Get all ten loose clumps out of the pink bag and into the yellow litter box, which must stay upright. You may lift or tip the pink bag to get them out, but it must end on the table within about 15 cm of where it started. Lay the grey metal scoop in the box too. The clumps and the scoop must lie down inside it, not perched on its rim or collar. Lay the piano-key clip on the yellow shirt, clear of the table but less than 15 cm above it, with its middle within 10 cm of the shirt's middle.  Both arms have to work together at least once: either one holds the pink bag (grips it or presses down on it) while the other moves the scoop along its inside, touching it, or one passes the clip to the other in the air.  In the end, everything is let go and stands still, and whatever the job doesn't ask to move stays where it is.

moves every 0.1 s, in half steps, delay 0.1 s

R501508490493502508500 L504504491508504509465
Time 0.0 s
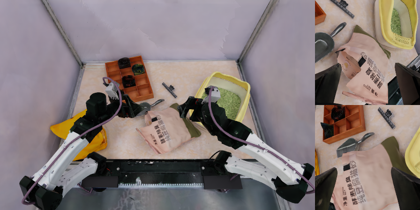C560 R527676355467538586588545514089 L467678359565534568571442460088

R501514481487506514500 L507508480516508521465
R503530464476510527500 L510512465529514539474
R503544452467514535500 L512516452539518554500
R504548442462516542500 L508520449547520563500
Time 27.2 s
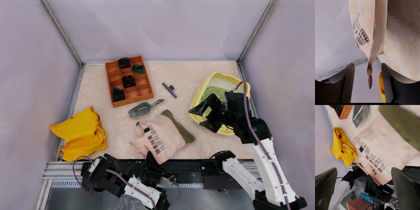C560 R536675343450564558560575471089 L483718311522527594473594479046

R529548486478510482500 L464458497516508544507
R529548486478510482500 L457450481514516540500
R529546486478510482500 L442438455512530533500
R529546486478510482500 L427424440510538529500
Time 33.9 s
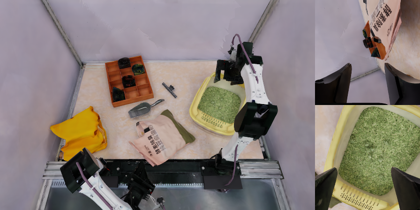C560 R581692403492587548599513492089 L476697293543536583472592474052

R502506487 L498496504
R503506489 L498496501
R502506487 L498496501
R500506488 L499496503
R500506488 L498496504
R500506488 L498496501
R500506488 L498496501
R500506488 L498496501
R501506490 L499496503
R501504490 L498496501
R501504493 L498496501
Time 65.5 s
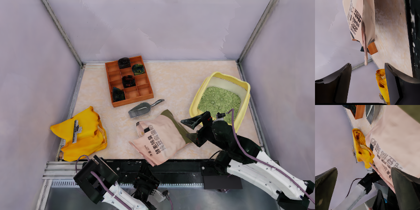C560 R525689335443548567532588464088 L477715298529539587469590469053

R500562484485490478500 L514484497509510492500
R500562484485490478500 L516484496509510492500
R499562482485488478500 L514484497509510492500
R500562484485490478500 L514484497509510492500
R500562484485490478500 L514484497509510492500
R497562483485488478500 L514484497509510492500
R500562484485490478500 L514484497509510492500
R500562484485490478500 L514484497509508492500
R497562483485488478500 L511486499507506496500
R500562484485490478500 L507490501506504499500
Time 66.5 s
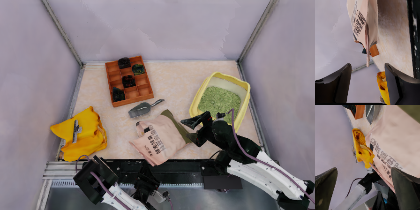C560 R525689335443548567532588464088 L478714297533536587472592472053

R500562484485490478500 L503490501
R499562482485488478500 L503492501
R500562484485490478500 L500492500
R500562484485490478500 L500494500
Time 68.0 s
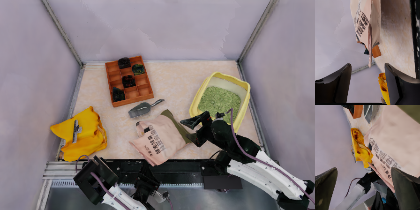C560 R525689335443549566533587463088 L479713297534535587471592474053

R497556483487488482500
R497556483487488482500
R497556483487488482500
R497554483487488482500
R497554483487488482500
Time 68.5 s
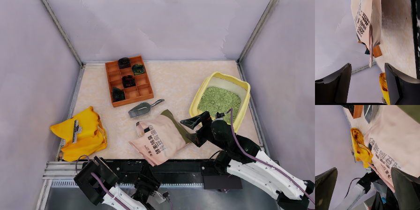C560 R525690335443550566533587463088 L479713297534535588471592475053

R499550487487490482500
R500544488490492483500
R500542488491492484500
R500540488491494484500
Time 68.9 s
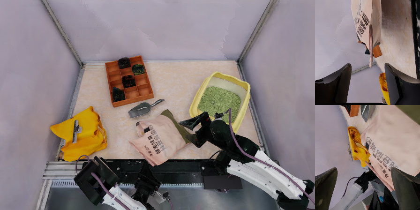C560 R524691335443551564535586463088 L479713297534535588471592475053

R501540490491494484500
R501540490491494484500
R502540492491494484500
R502540492491494484500
R502540492491494484500
R501540490490494487500
R500540488490494487500
R500536488490494487500
R501528490494494490500
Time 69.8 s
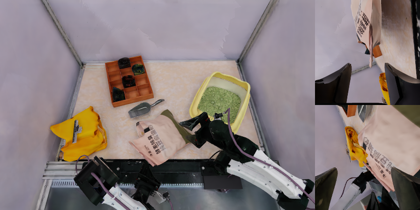C560 R524693334444553563537585462088 L479713297534535588471592475053

R502526492494496490500
R502524492495496491500
R501524493495496491500
R502524495495496491500 L505504513
R503524494495496491500 L510510526
R503524494495496491500 L519518549
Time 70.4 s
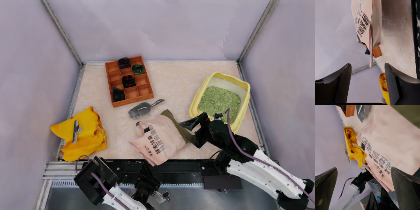C560 R524693334444553563538584462088 L479713297535534587471592475053

R501524493493496492500 L522526568497498499500
R500524491493496492500 L524528576496498498478
R500524491493496492500 L532524569494502494478
R500524491493496492500 L534520552496506493484
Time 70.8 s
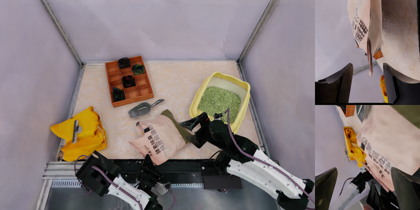C560 R524693334444553563538584462088 L481717308530535588470592474032

R502524495493496492500 L533518541499506494500
R502524495493496492500 L527510524499506494469
R501522493493496492500 L520504514499504494469
R501518493496496493500 L512498509499504494480
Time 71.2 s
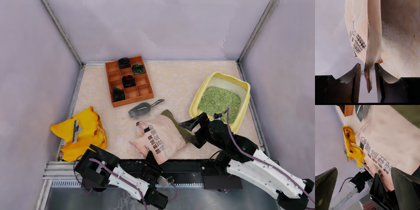C560 R524694334444554562539584462088 L484720312532536587469591473012

R502518495496496493500 L509492508501502493490
R502516495496498493500 L508490509501502493490
R502516495496498493500 L508490509501502493490
R502516495496498493500 L505490509501502493490
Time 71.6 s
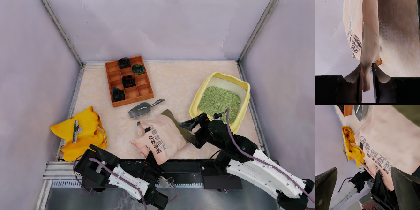C560 R524694334444555562539584461088 L485720312533537587468591473012

R502514496497498495500 L505488509501502493490
R502514496497498495500 L505484509500500488490
R502514496497498495500 L507480508499498482490
R502514496497498495500 L504476507498498476490
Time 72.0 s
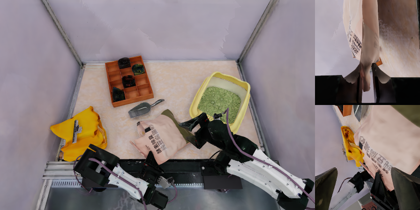C560 R524695334444555562539583461088 L485720312533537587468591473012

R502514496497498495500 L505470504497496470490
R502512496 L497454506487494452490
R500512496 L492440509478492437490
R500512496 L479418523465488421490
R500512496 L475404533456486410490
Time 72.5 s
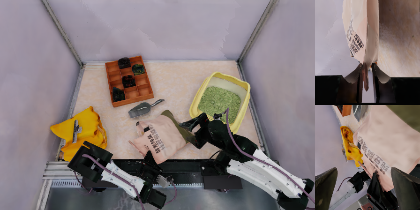C560 R524695334444556562540583461088 L482717312536542583481591462011

R501512497 L472398544454486411490
R501512497 L472398552457484416490
R501512497 L476408555465486426490
R501512497 L481416556470488434490
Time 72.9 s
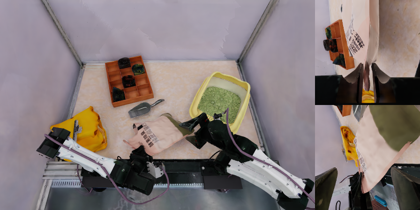C560 R524695334444556562540583461088 L474706317546553571513575436011

R501512497 L489428550480490445490
R501512497 L500436544488490450490
R501512497 L512448533499490462490
R501510497 L520456523505492468490
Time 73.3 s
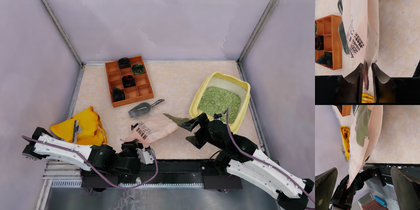C560 R524695334445556562540583461088 L469701322552556565524563426011

R502506499 L524460518507492471490
L526460517508490470490
L524460518507490468490
L524460518507488468490
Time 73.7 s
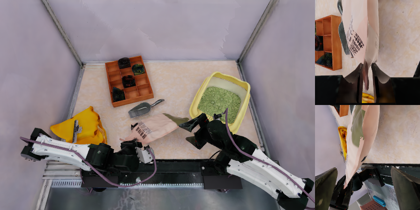C560 R525696334445557561541582460088 L469701322552556564523563426011

L524460518507488468490
L524460518507488468490
L524460518507488468490
L524460518507488468490
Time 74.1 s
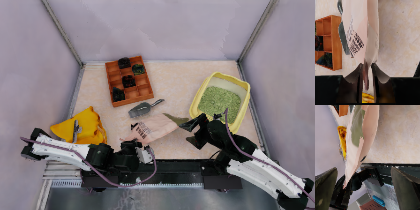C560 R525696333445557561542582461088 L469701322552556564523563426011

L524460518507488468490
L524460518507488468490
L526460517507488468490
L526460517506488469490
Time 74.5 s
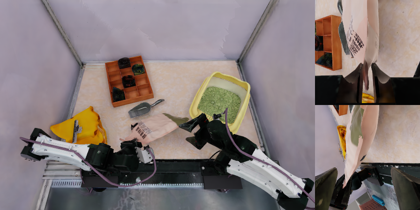C560 R524696333445557560542582461088 L469701323552556565524563426011

L527462515507490471490
L526462513506490474490
L525464511507492475490
L525464511507492475490
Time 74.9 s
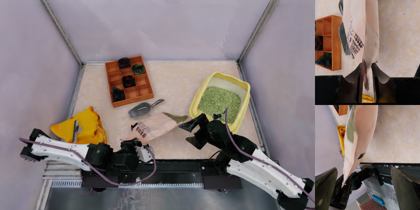C560 R524696333445557560542582461088 L469701323553555565525563426011

L525464511507492475490
R480508525498496497500 L525464511507492475490
R462516551493490492500 L525464511507492475490
R440532573492488491500 L525464511507492475490
R423534580498484497500 L523464512507492475490
R418514570509484508500 L520468512506492478490
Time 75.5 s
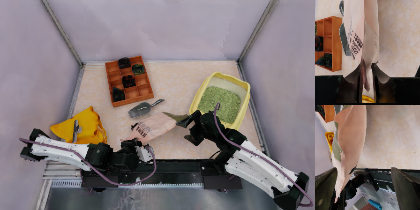C560 R520707342451570553551572452088 L470700323553554565526563427011

R423506562515488514500 L518470508504492479490
R437514552513492511500 L527472499501496477490
R447520541509494508500 L530476492497500479490
R460522527506494506500 L533478488494504478490
